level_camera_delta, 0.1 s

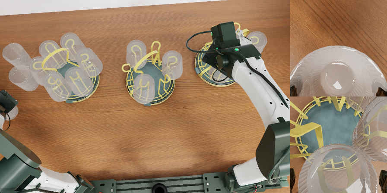R 260 748 387, 26 87 41, 80 3 -59, 92. L -544 828 262, -43 82 38, 66 0 75, 77. Camera 903, -2 94 34, 100 2 0

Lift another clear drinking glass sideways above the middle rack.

R502497502501501498501 L500498500500500500459
